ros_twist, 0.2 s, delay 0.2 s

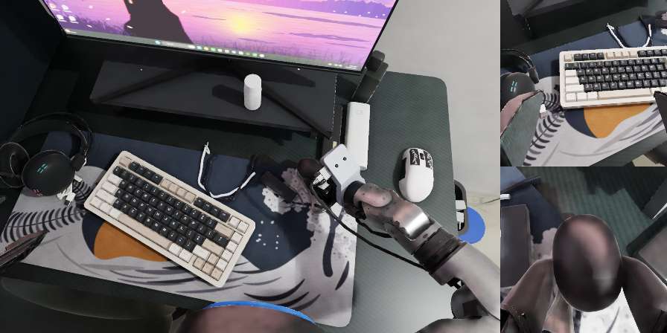R 334 -101 41, 55 57 -61, 71 -70 -1, 46. L 163 338 225, 71 -42 -57, -49 -87 3, 82. Camera 90 11 670, 37 3 -93, 8 -100 0

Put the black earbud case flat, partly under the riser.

right_twist: {linear: {x: 0.026, y: 0.022, z: -0.002}, angular: {x: -0.02, y: -0.06, z: -0.44}}
right_gripper: {position: 0.001}
left_twist: {linear: {x: 0.000, y: 0.000, z: 0.000}, angular: {x: 0.00, y: 0.00, z: 0.00}}
left_gripper: {position: 0.082}
